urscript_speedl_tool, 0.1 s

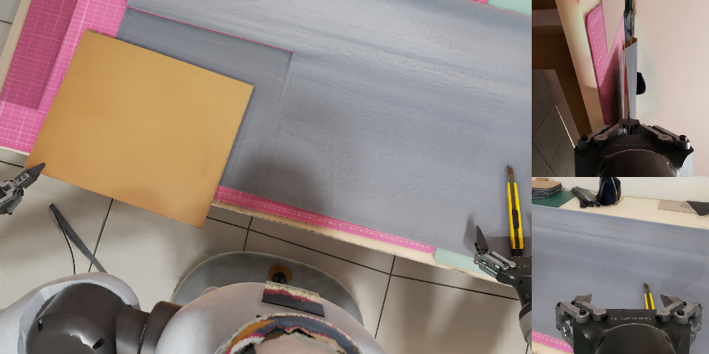R 416 1077 100, -2 59 81, 100 0 2, 102. L -427 1166 219, 72 9 69, 6 -100 6, 2. Camera 1211, 0 99 17, 100 0 0

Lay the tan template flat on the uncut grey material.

speedl(in_tool([0.000, 0.000, 0.000, 0.00, 0.00, 0.00]), a=5) # right
rq_move(0) # right
speedl(in_tool([0.002, 0.004, -0.001, 0.00, 0.00, 0.00]), a=5) # left
rq_move(255) # left
